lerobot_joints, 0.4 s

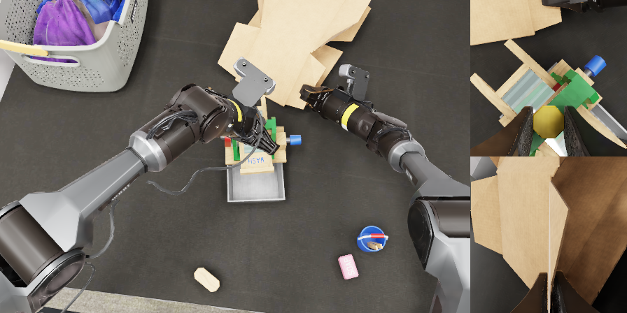R joints 9 137 -88 -74 -33 99, 568 -115 58, 64 61 -47, 22 -73 -65, 3. L joints -34 116 -97 -2 45 2, 422 -4 167, 40 -31 -86, -60 -80 2, 22. Camera 85 -12 854, 36 4 -93, 12 -99 0
{"right_j1.pos": 9.4, "right_j2.pos": 137.0, "right_j3.pos": -88.2, "right_j4.pos": -74.1, "right_j5.pos": -32.5, "right_j6.pos": 98.5, "right_grip.pos": 3, "left_j1.pos": -33.9, "left_j2.pos": 116.2, "left_j3.pos": -97.5, "left_j4.pos": -2.1, "left_j5.pos": 45.4, "left_j6.pos": 2.1, "left_grip.pos": 22}

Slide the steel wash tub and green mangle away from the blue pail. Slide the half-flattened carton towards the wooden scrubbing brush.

{"right_j1.pos": 9.3, "right_j2.pos": 137.0, "right_j3.pos": -88.2, "right_j4.pos": -74.0, "right_j5.pos": -32.3, "right_j6.pos": 98.4, "right_grip.pos": 0, "left_j1.pos": -27.0, "left_j2.pos": 102.7, "left_j3.pos": -78.1, "left_j4.pos": -6.3, "left_j5.pos": 42.5, "left_j6.pos": 11.9, "left_grip.pos": 11}
